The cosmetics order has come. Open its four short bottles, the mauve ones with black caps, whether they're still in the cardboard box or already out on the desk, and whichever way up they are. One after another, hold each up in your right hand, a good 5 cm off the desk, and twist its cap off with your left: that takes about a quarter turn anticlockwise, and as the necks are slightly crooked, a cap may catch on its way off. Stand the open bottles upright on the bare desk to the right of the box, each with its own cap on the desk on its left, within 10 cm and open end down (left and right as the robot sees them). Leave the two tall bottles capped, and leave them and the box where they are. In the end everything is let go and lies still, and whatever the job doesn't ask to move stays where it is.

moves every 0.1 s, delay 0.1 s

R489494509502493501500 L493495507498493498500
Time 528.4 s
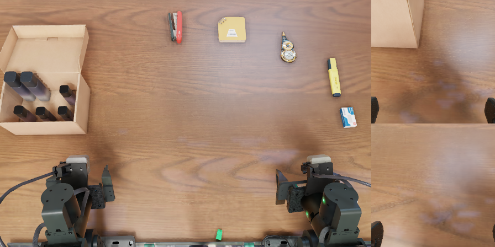C571 R561704291488562578599504512091 L437706290495559581600501505091

R477489518503485501500 L485489513495486495500
R478494514501486501500 L485489511495486495500
R472496512500482501500 L483481514498484495500
R467488517503479502500 L480476518500481495500
R470491514501481502500 L482477516500483496500
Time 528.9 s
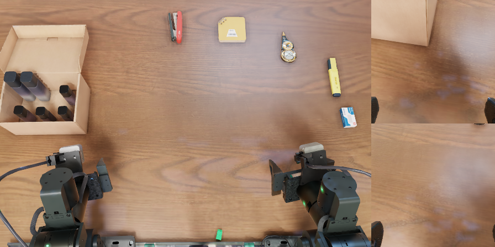C571 R554700299476557579596504527091 L433705294487568573598497520091

R468490513501479502500 L480477516499481495500
R464479519506477503500 L477475519499480495500
R467479516505480503500 L480476518501482496500
R465479516505479503491 L480477518501482496494
R462477519507477504491 L478476519500480496494
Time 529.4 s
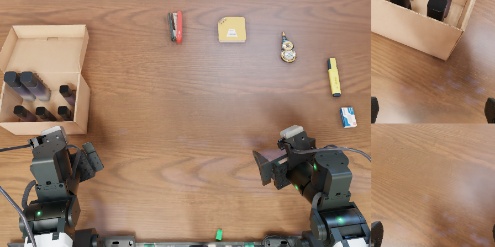C571 R545699305459556572589505546089 L428701298478574564592493539090

R467478517506480503495 L480477518500482496500
R465480516505478503494 L479478518500481496491
R462477519507476503494 L478479518498480495491
R466477518507479503500 L480479517500482497500
R464479516507478504493 L479479518500481497491
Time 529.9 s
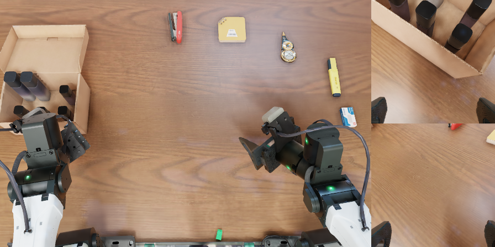C571 R534695313442552563575504566078 L422696304471580552581491559077

R461478518508477504494 L477479518499480496491
R466479516507480504500 L479480517500482497500
R464479515507478504494 L479480518500482497492
R461479517507476504494 L478480518498480496492
R465480515507479504500 L479481518500482497500
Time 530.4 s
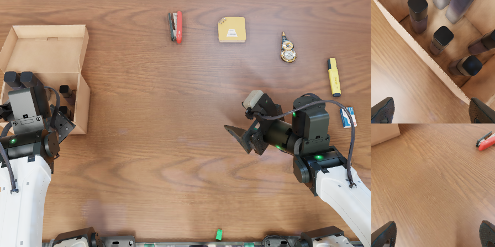C571 R522691321426547547555503583067 L416691310466587536564493577061

R464481514508478504500 L478482519500481498491
R460483515508477504500 L477482518499480497491
R464485513507479504500 L479484518500483498495
R463492510506481504500 L477484519499481498491
R459497508506482504500 L475483520497479497491
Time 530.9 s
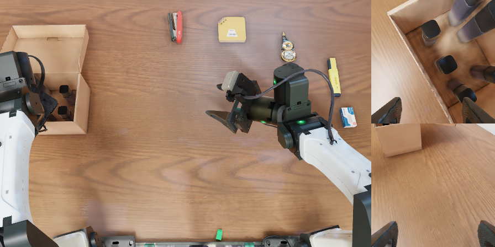C571 R511688328416543534536498593067 L410688315465591525547494588050

R467498505504486503500 L478486519500483498500
R469500504503491503500 L477489519500481498500
R468500506503494503500 L476489518497479497500
R473504505501496502500 L472496523497476496500
R485507504 L472505522496475496500
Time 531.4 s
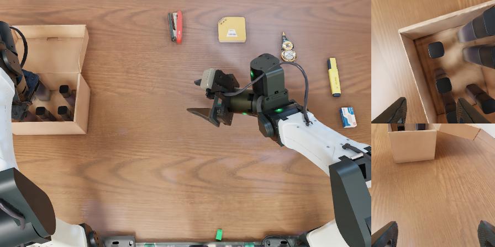C571 R499690330411539524523494597067 L403684322468594508525500597043

R493502505 L480505514499481498500
R494501504 L486509509502489500500
R494501503 L491510505503494502500
R495501503 L492513503502497502500
R495502502 L495515498
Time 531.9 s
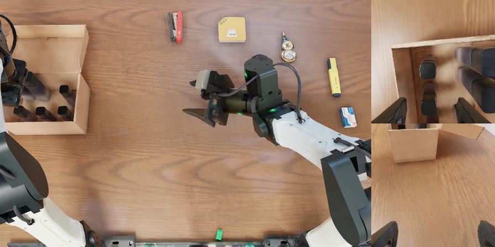C571 R497692330411539523523494597067 L398688327470595502508501600043

R495501502 L495515496
R495501501 L494514498
R495500501 L495514497
R495501501 L495514497
R495501501 L495514497
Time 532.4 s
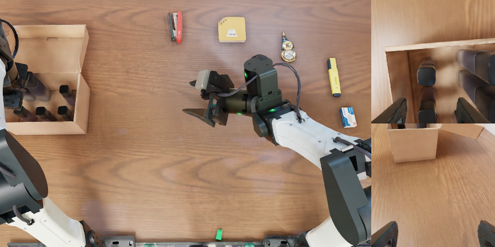C571 R497692330411539523523494597067 L397692327470595502508500600043

R495501501 L495514497
R495501501 L496512498
R495501501 L496510497
R496500501 L497508498
R497498502 L497507498
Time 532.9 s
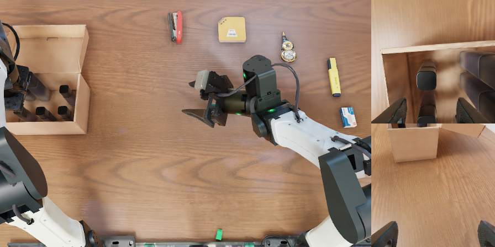C571 R497693330411540523523495597067 L397694327470595502507500600043

R498496502 L497507498
R498496503 L497507498
R498496502 L497507498
R498496502 L497506497
R498496502 L497503498
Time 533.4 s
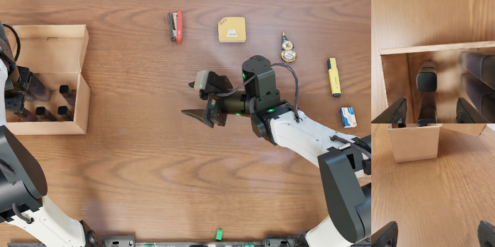C571 R497693330411540523523496597067 L396696327470595501507501600043

R498496502 L498500499
R498496502
R498497502
R499498502
hold
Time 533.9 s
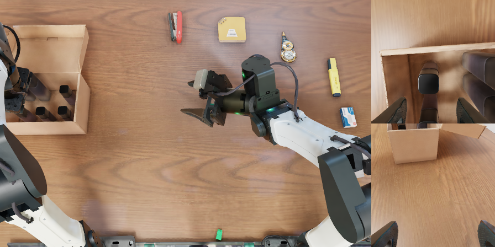C571 R496692331411539523523495597067 L396696327470595500507502600043

hold
hold
hold
hold
L500510498
L500518496500502500500
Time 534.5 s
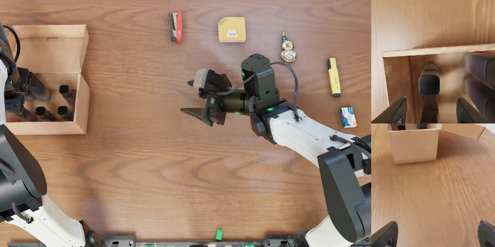C571 R496692331411539523523495597067 L396696327469595501506501600043

L501521493
L500517494
L498512497
L498510498
L499510498
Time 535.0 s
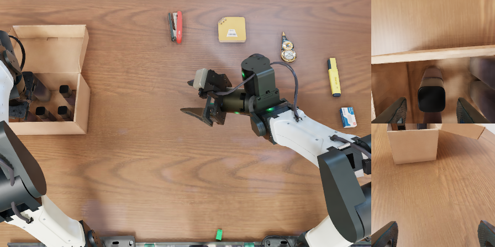C571 R496692331411539523523495597067 L395704326469595501507501600043

L499510499
L499510499
L499510499
L500509498
L500506498
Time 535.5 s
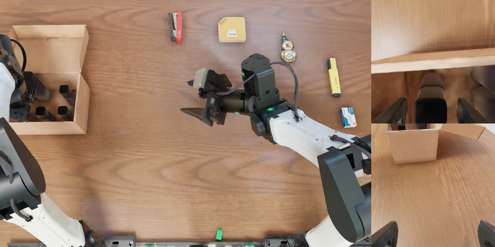C571 R496692331411539523523495597067 L394707326469595501507501600043

L500504498
L500503498
L501503498
L501503498
L501503498
L501503497
L501503498
L501503498
L501502498
L501502497
L501502498
L501502498
L501502498499501499460
L501502498499501499460
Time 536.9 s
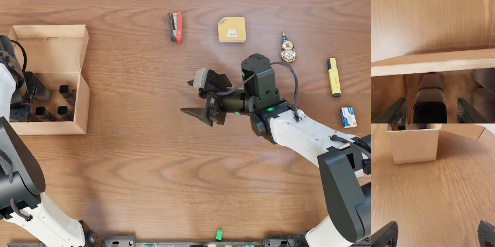C571 R496692331411539523523495597067 L394708326469595501508501600035

L501502498499501499475
L501502498499501499475
L501502498499501498475
L499484502
L497465506
L495444511
L494430517507500502490
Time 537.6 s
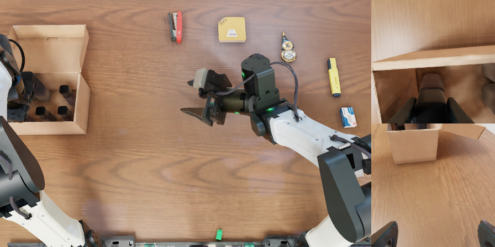C571 R496692331411539523523495597067 L394703324471596495508508599026

L495430515507501502490
L496434513506501501490
L502449512505509499490
L508465512503517497490
L518479508500524495490
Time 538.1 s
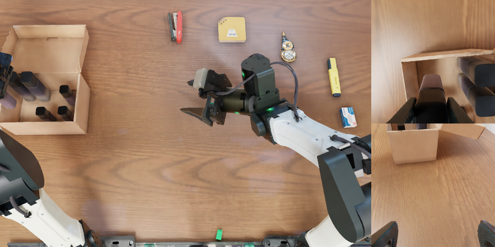C571 R496692331411539523523495597067 L393679327470596499513505599026

L525483509500527494490
L530485509500529493490
L535483510501531493490
L537482510502531493490
L536481509503531494490
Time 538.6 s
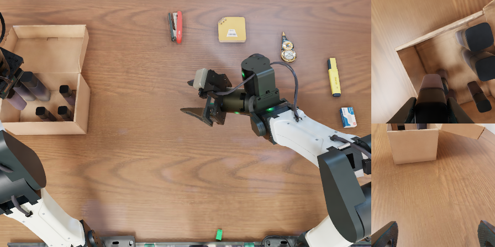C571 R496692331411539523523495597067 L399679327478598499541510591026

L537480507504531494490
L538479505505531494490
L539480502504531493490
L539484501503532493490
L539487501503532493490
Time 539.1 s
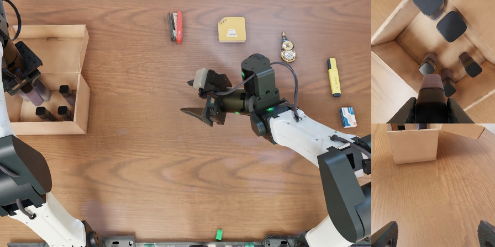C571 R496692331411539523523495597067 L408678329486599504571507570026

L540487500503532493490
L540486500504531493490
L540485500505531493490
L538485500505530493490
L535486500506527493490
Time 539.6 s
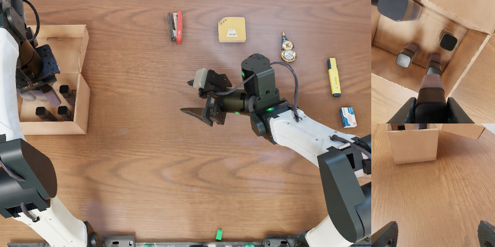C571 R496692331411539523523495597067 L418678330494600506591503540026

L531486499506523493490
L524485499506516495490
L522484500506514495490
L522485500506513495490
L523485500506513495490
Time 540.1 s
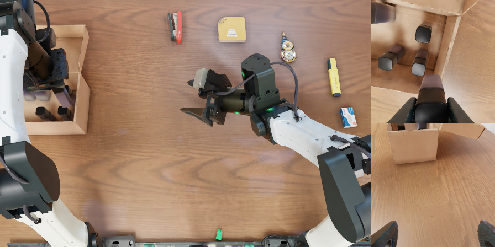C571 R496692331411539523523495597067 L424679331500600506598499518026

L523485500506513495490
L523485500506513495490
L522485500506512495490
L519485499506509496490
L516485499506506496490
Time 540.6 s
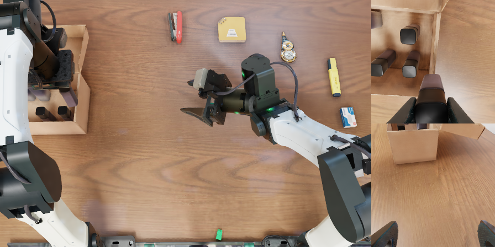C571 R496692331411539523523495597067 L427679331503600506600497508026

L514484499506504497490
L513484500506504497490
L513484500506503497490
L513484500506503497490
L513484500506503497490
L513484500506503497490
L513484500506503497490
L513484500506503497490
L513484500506503497490
L511486500505502497490
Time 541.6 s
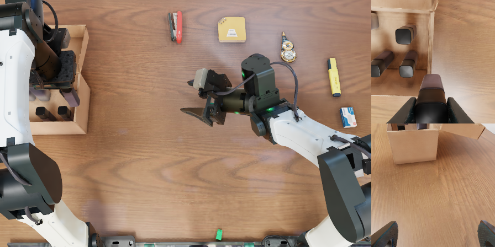C571 R496692331411539523523495597067 L428678331504600507600496505026

L507492500503501497490
L503497501
hold
hold
hold
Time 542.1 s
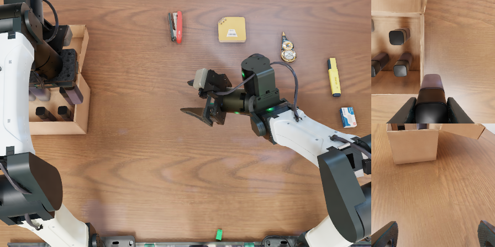C571 R496692331411539523523495597067 L430676331506599511600493503026

hold
L509500501501509499490
L518501501502517498490
L525502501502524497490
L528503500502527496490
L528503500503527495490
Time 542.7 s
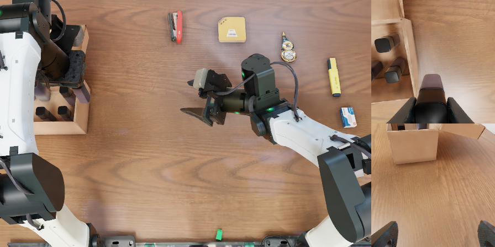C571 R496692331411539523523495597067 L435676332510599511599491487026

L528504499503528495490
L529504499503528495490
L529504499504529495490
L529505500504529494490
L529505499504529494490
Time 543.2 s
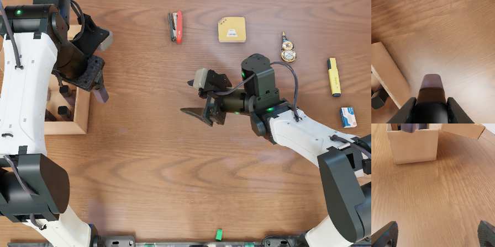C571 R496692331411539523523495597067 L446677333519598510587487453026

L530506499504528494490
L531508500504528494490
L530509499504528494490
L530510499504528494490
L530511499503528494490
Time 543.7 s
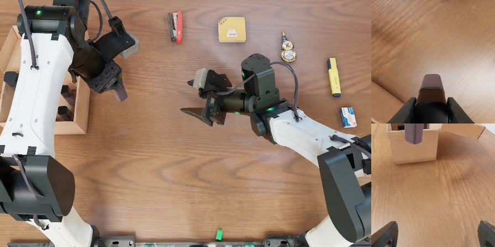C571 R496692331411539523523495597067 L457677334529595509565488425026

L530512499503528493490
L530514500503528493490
L530514501504528493490
L531513501504528493490
L532513501505528492490
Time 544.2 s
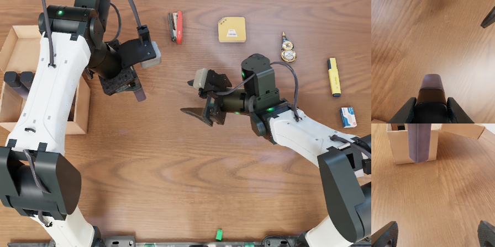C571 R496692331411539523523495597067 L468678335537593505534491406026

L532512501505528492490
L532510501506528491490
L532509501506527491490
L532507502508527490490
L531505502507522491490
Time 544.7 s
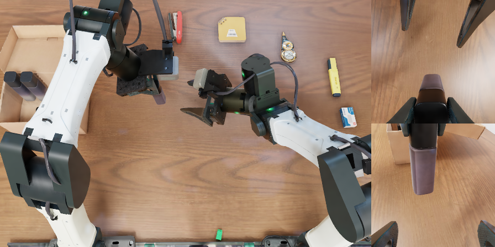C571 R496692331411539523523495597067 L480681334545589497499497400026

L529504501505517492490
L525504501503513494490
L518504502502508495490
L515504503500504497490
L513504502499502497490
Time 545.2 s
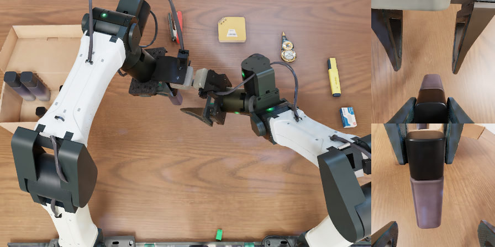C571 R496692331411539523523495597067 L489681334550587494480505402026

L514505501
L514505501
L514506500497500498490
L514506500497499499490
L511506500496498499490
